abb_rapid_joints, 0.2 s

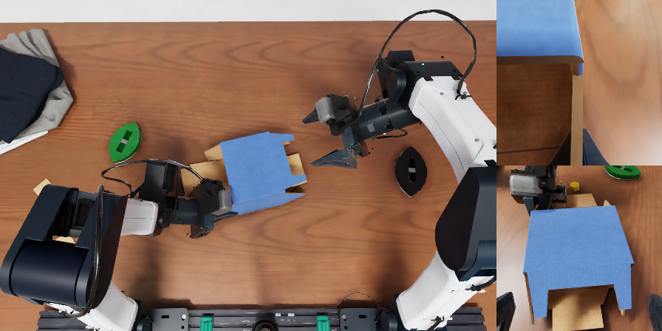R joints 3 112 86 -72 -57 -98, 339 -95 167, -10 84 -54, 99 11 -1, 87. L joints -11 105 27 11 59 58, 232 65 18, 6 -88 -47, -99 -11 9, 3. Camera 61 32 795, 34 0 -94, 0 -100 0
T_ROB_R: MoveAbsJ [2.6,111.7,86.5,-71.8,-57.1,-98.3], vmax, fine, tool0;
T_ROB_R: g_MoveTo 87.4;
T_ROB_L: MoveAbsJ [-10.8,104.9,26.7,10.7,59.3,58.2], vmax, fine, tool0;
T_ROB_L: g_MoveTo 2.7;

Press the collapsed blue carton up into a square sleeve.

T_ROB_R: g_MoveTo 86.0;
T_ROB_L: MoveAbsJ [-12.9,101.6,29.1,7.6,52.5,59.1], vmax, fine, tool0;
T_ROB_L: g_MoveTo 17.7;
